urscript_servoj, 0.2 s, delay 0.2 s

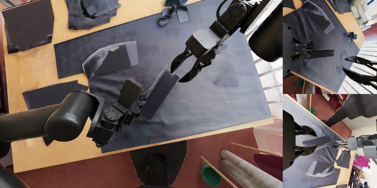R joints -117 -35 123 -82 -58 -11 78, 433 -72 299, -39 46 -79, 77 64 -1, 36. L joints 86 123 89 -137 140 37 64, 355 71 235, 40 -28 -87, -56 -83 1, 9. Camera 303 3 815, 11 11 -99, 2 -99 -11
servoj([-2.0362, -0.6176, 2.1550, -1.4325, -1.0039, -0.1911, 1.3545]) # right
rq_move(169) # right
servoj([1.5022, 2.1461, 1.5519, -2.3837, 2.4395, 0.6496, 1.1093]) # left
rq_move(233) # left

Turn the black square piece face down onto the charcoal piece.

servoj([-2.2861, -0.8916, 2.2218, -1.7791, -1.0371, 0.0416, 1.2766]) # right
rq_move(168) # right
servoj([1.5022, 2.1461, 1.5519, -2.3840, 2.4387, 0.6490, 1.1093]) # left
rq_move(255) # left
